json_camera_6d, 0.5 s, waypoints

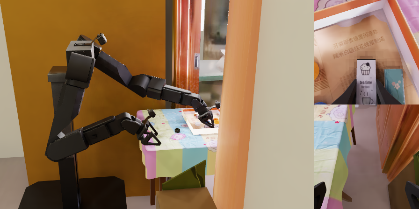R -1 154 1589, 82 49 30, 14 34 -93, 99. L 306 116 1930, 56 81 17, -21 34 -92, 23. Camera 791, 0 -94 -34
{"right": {"position": [-0.001, 0.154, 1.589], "rotation": [0.555, -0.805, -0.209, 0.140, 0.339, -0.930], "gripper": 0.099}, "left": {"position": [0.306, 0.116, 1.930], "rotation": [0.804, -0.475, -0.357, -0.209, 0.337, -0.918], "gripper": 0.023}}

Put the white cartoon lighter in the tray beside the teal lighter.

{"right": {"position": [-0.001, 0.154, 1.589], "rotation": [0.555, -0.805, -0.209, 0.141, 0.339, -0.930], "gripper": 0.099}, "left": {"position": [0.308, 0.115, 1.925], "rotation": [0.803, -0.479, -0.355, -0.209, 0.330, -0.920], "gripper": 0.013}}
